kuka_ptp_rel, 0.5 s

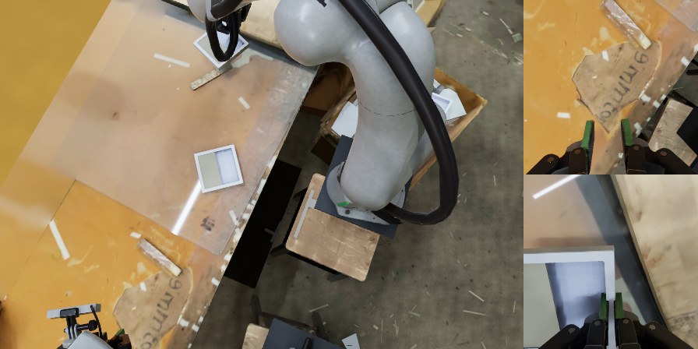R joints -18 24 -13 -119 8 139 -9, 490 -580 77, -5 2 -100, -43 -90 0, 9. L joints 47 -37 -43 -154 -42 122 93, 391 270 232, 11 -16 -98, -84 -54 0, 32. Camera 165 8 1007, 9 -22 -97, -93 -37 0

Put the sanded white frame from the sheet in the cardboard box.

R: PTP_REL {A1 -7.01, A2 -5.20, A3 -6.86, A4 -8.48, A5 0.83, A6 2.57, A7 -0.57}
R: GRIP(0.0)
L: GRIP(31.8)
